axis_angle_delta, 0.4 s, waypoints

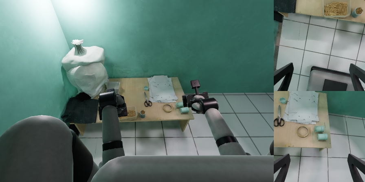R 594 -270 418, 75 -12 -66, 2 -98 20, 89. L 479 184 421, 38 8 -92, 20 -98 0, 89. Base. Camera 64 62 1030, 69 0 -72, 0 -100 0

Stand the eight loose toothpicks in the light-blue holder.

left position: 0.0 0.0 0.0; rotation: 0.68 -0.72 -0.15 0.1
base: 1.9 -0.8 0.0
